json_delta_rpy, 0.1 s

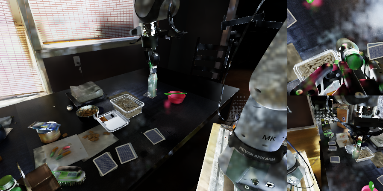R 440 -181 274, -10 -11 -99, -75 66 0, 27. Camera 130 454 493, 44 -77 -46, -87 -50 0

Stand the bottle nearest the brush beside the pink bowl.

{"arm": {"position": {"x": -3.0, "y": -27.7, "z": -0.5}, "rotation": {"roll": 0.0, "pitch": 0.1, "yaw": -1.5}, "grip": 0.00}}
